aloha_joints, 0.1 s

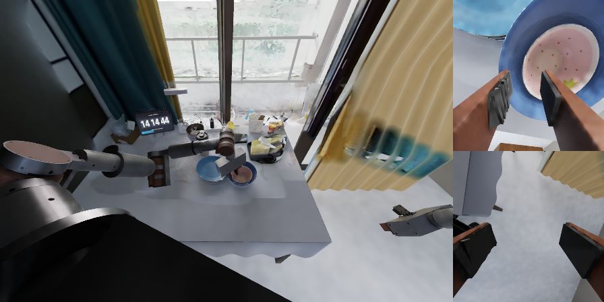R joints -78 53 104 -120 40 116 -20, 584 -453 167, 30 0 -95, 60 -77 19, 72. L joints -124 -79 143 -96 -32 100 -124, 602 197 107, 10 -7 -99, 81 -57 12, 30. Torso joints 542. Base. Head 23 45. Camera 144 29 766, 65 29 -71, 39 -92 -1
[-2.171, -1.370, 2.499, -1.682, -0.553, 1.739, -2.159, 0.42, -1.368, 0.922, 1.822, -2.087, 0.699, 2.023, -0.352, 1.00, 0.542, 0.000, 0.000, 0.000, 0.399, 0.789]

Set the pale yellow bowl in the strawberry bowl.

[-2.212, -1.346, 2.463, -1.690, -0.601, 1.771, -2.136, 0.42, -1.368, 0.922, 1.822, -2.087, 0.699, 2.023, -0.352, 1.00, 0.542, 0.000, 0.000, 0.000, 0.398, 0.788]
